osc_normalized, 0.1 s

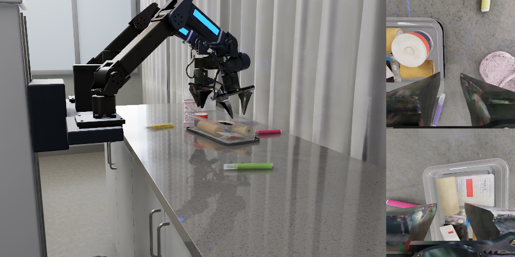R 481 -95 95, 20 -12 -97, -98 -3 -20, 46. L 438 162 96, -1 0 -100, -13 99 1, 30. Camera -118 -1252 311, 34 92 -20, 94 -35 0

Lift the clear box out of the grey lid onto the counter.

[-0.004, -0.013, 0.003, 0.027, 0.000, -0.108, 0.03, 0.000, 0.000, 0.000, 0.000, 0.000, 0.000, 0.31]
